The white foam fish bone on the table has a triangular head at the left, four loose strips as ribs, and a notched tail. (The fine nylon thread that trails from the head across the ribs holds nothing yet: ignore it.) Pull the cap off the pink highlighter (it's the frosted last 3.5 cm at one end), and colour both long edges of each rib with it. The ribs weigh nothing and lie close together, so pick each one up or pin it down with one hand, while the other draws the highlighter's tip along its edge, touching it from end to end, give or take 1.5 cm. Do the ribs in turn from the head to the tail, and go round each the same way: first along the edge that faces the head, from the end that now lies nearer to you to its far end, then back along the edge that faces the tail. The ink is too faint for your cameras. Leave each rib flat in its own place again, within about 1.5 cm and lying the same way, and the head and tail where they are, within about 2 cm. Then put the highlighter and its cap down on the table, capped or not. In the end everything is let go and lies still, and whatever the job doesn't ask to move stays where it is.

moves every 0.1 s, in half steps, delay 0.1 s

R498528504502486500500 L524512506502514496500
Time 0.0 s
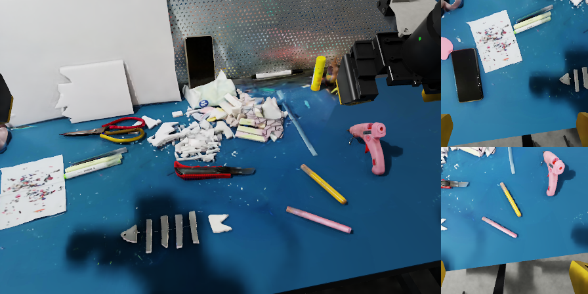C543 R556569348499589545600500502093 L419575337499590544600498507093

R495556508504472500500 L547526512507530493500
R491578511508458501489 L571536518509544491500
R486570517518448502489 L582530521517552487500
R484530521524458502493 L565504518521540490500
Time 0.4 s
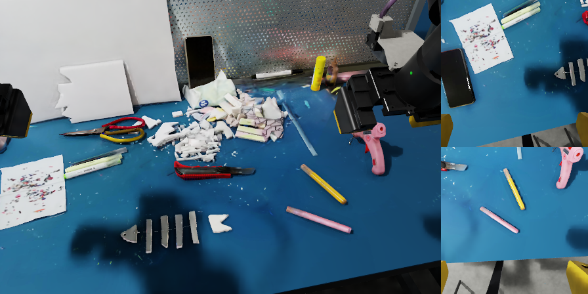C543 R556585347493592538599501515083 L426583338508591541600495492093

R482526526526454502488 L564500520523540488500
R481534528528452503488 L570504520523544488500
R484530519522460502494 L563504516519538488500
R484538517522458502488 L567508516517542487490
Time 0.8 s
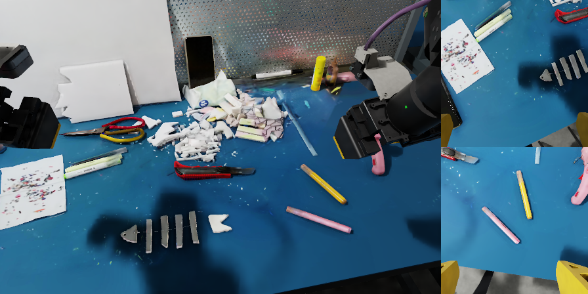C543 R555594349484590540594502534072 L434587341519588543596491475093

R482538522524452502489 L571506518521546486490
R484532517520460504494 L563504514517540487495
R484540517520456504488 L567508512517542485492
R484552523520452506488 L575508517519546486492
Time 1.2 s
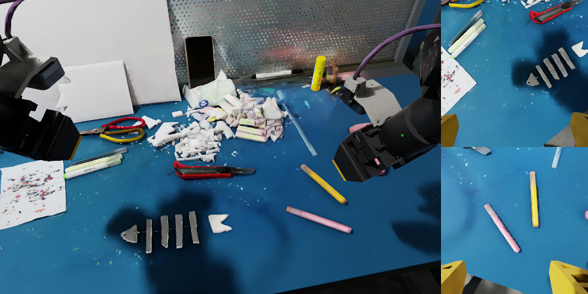C543 R554601351477588542587499550056 L441590343530585543590489459080

R484548517514462505494 L563508512515538487500
R484556517514458505489 L569512512515542485492
R484556519518454506489 L573516517516544483492
R487544515516462505493 L563516514511538485500
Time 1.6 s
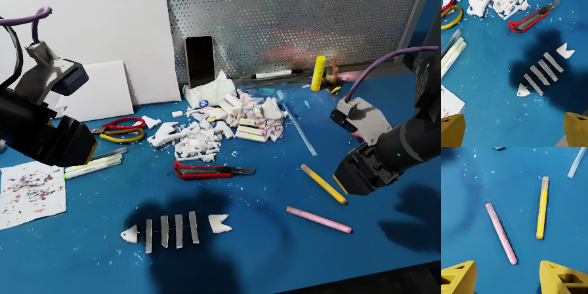C543 R553611352468586540576498565040 L450593345541581541581488442069

R485554513513458507495 L569520514511542485492
R483558515515452507495 L573520517514546483492
R485548511513462507500 L563518512511540485500
R484558505511458507500 L569522510512542483492
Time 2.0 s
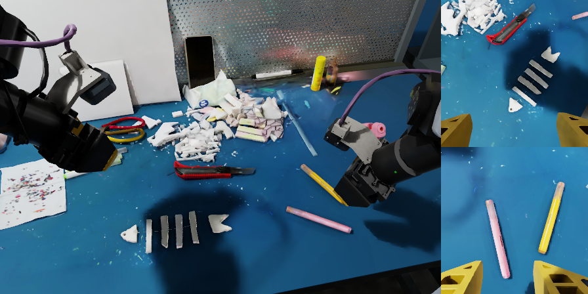C543 R553622353460585534562498578035 L458598347551578535569487428062

R483558507515456507500 L575522511514546483492
R485566507513464509500 L589528512514554481489
R484570501509474509500 L593532512514558479492
R486554501509484509500 L593530510514558479488
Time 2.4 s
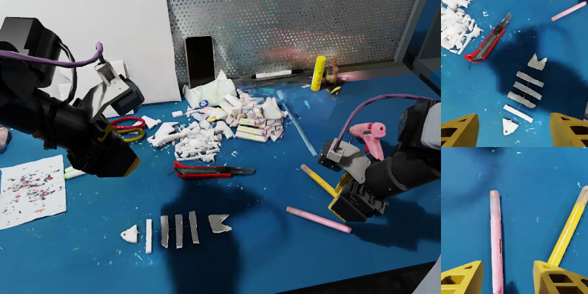C543 R552633353455584529549496587035 L468603350562574526551488415048

R488540505509490507500 L592528506514560477492
R489522507507494509500 L594524504516560477490
R490510503505496509500 L594518506516560477494
R488500501503496508500 L593506510520558476500
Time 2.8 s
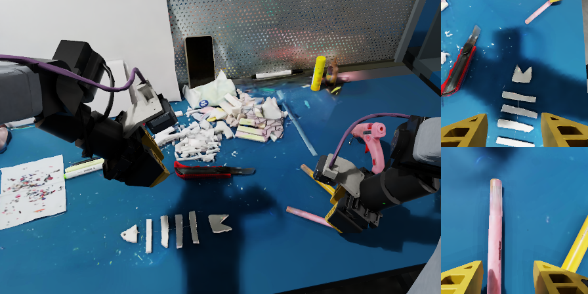C543 R552638354454584531546492588035 L480613350570570510526487404035

R486500497501498510500 L589496512520554474500
R485500493499498510500 L568490506516542477500
R485500493499498510500 L560490501512536479500
R485500491499498512500 L553488497510532481500
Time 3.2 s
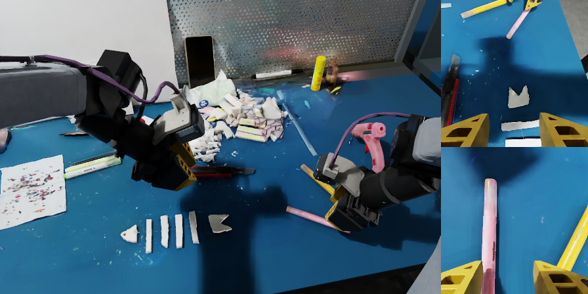C543 R552638355455583532546491588035 L490616352575566499505493400035

R485500491497498512500 L553490497508528483500
R485500491497498512500 L547492494504526482500
R485500491497498512500 L537488493501520484500
R485500491497498512500 L531488495499514486500
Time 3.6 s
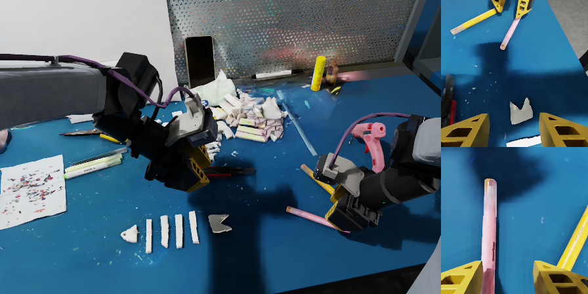C543 R552638355455583532546491588035 L496617353577564493494497400035

R485500491497498512500 L529486493497510488500
R485500491497498512500 L533488493497508488500
R485500491499498512500 L535490495497506488500
R485500491499498510500 L535490495497506490500
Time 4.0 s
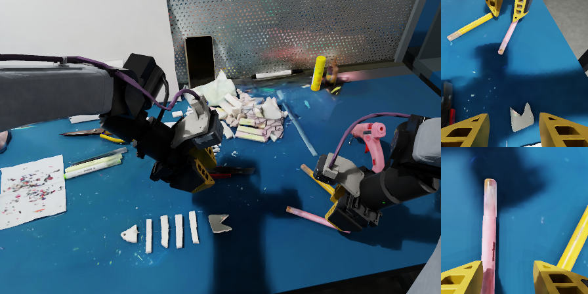C543 R552638355454583532546491588035 L498617353577563492491499400035

R487500491497498510500 L529492495493504489500
R489500493497498508500 L521494494491502491500
R491500493497498508500 L516494495491502491500
R492500495499498506500 L514492495491502491500
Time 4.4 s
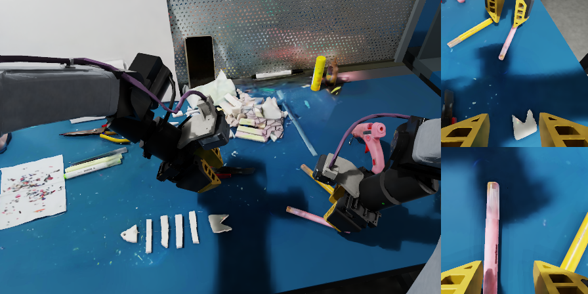C543 R551638355453582532546491589035 L500617353577563493490500400035

R492500495499498506500 L512492495491502491500
R490500495499498506500 L513492493491502491500
R490500495499500508500 L513492493491502491500
R490500495497500508500 L513492493491502491500
R491500493497500508500 L513492493491502491500
R491500493497498508500 L513492493491502491500
R490500495497500508500 L512494495493502493500
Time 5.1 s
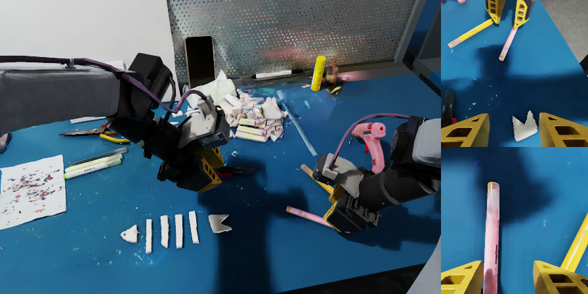C543 R551638355453582532545491589035 L500617353578562492491499400035

R492500495499500506500 L510494495493502493500
R492500495499500506500 L510492495495502493500
R492500495497500506500 L510492495495502493500
R491500493497500508500 L510492495495502493500
R491500493497500508500 L510492495495504493500
R493500493497500506500 L510492495495504493500
R492500495497500506500 L509494495495502493500
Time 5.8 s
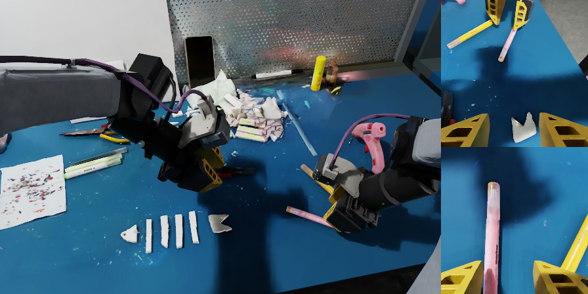C543 R551638355453582532545491589035 L501617353578561492491498400035

R492500495497500506500 L509492495496502496500
R492500495497500506500 L507492495496502496500
R492500495497500506500 L506492497496502496500
R492500495497500506500 L506492497
R492500495499500506500 L506492497
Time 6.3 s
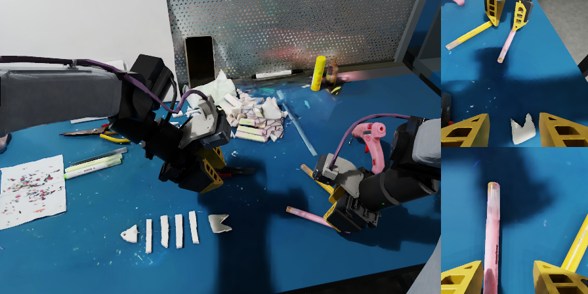C543 R551638355453582532545492589035 L501617352579561491490498400035

R494500495 L506492497
R494500495 L506492497
R496500496 L506492497
R498502496 L504494496
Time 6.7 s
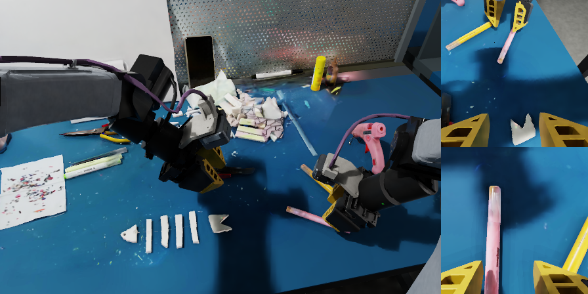C543 R551638355452581532545492589035 L501617352579560491490498401035

R498502496 L504496496
R499506492496500504500
R499510488491500505500
R501514484490500505500
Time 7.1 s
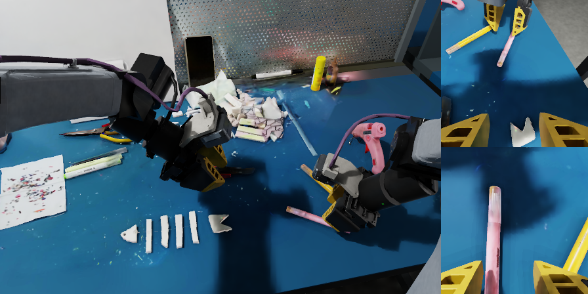C543 R551639355451581532546493589035 L502616352580560490490498401035

R502514480490498505500
R502510480490498505500
R498510480490498505500
R494512481489498507500
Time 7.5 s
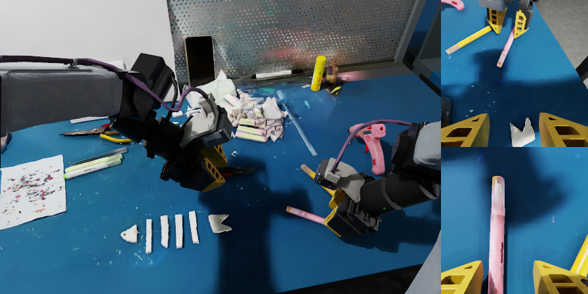C543 R552641353450582529546496589035 L502616352580559490490498401035

R492514481489498507500
R492514481487498507500
R492514481487498507500
R492514481487498507500
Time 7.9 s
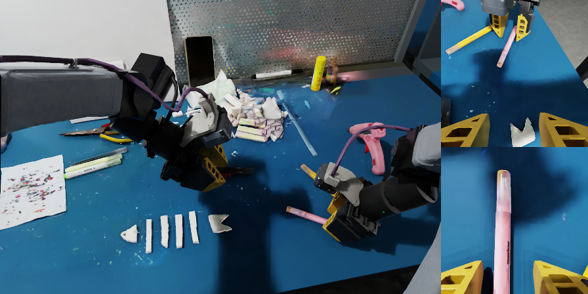C543 R551644352449582526546501589035 L502616352580559490490498401035

R494514481487498507500
R500500500500500500500
R500500500500500500500
hold
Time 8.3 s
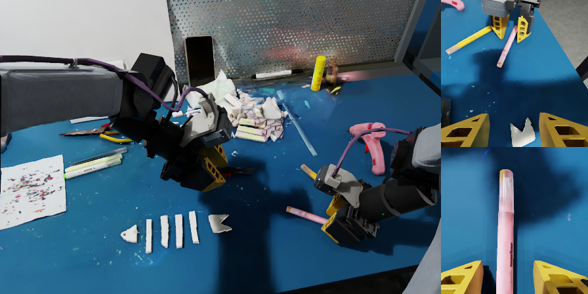C543 R551644352447581526546502589035 L502616352580559490490498401035

hold
R500500498500500498465
R500500498500500498465
R500502498498500498487
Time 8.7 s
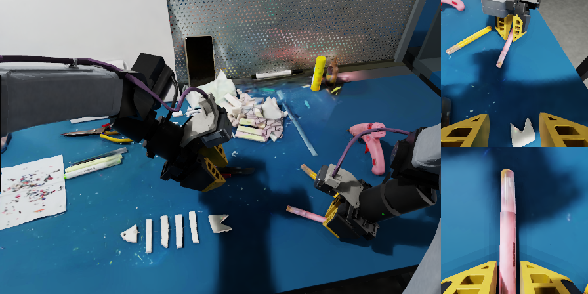C543 R551644352447581526546501589011 L502616352580559490490498401035

R500500498498500500490
R500500496498500500490
R502500498498500498490
R500482498
R498464498
R496434496498492500490
R496404500500486498490
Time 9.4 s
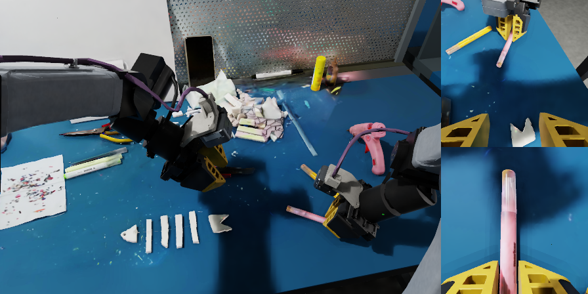C543 R551643351446581524546504589011 L502616352580559490490498401035

R486374501502478498490
R471360489500472498490
R444364475496466500490
R427372465492466501490
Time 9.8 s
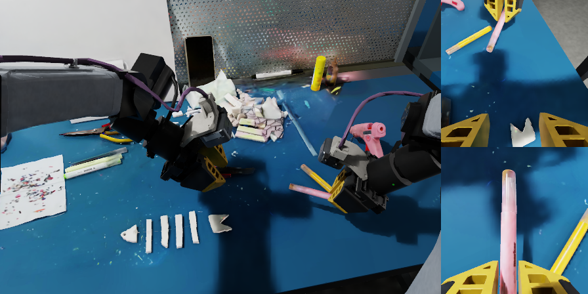C543 R549625356445581523536498593011 L502616352580559490490498401035

R415400460490468501490
R419424463490474501490
R435444466492482499490
R448458475494488499490
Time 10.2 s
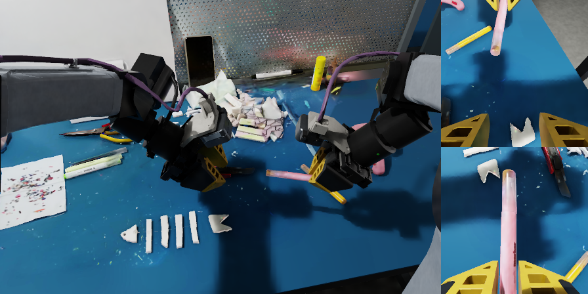C543 R536615353442581511520501598011 L502616352580559490490497401035

R457464482498492500490
R461468488
R465470491500496498490
R474470494
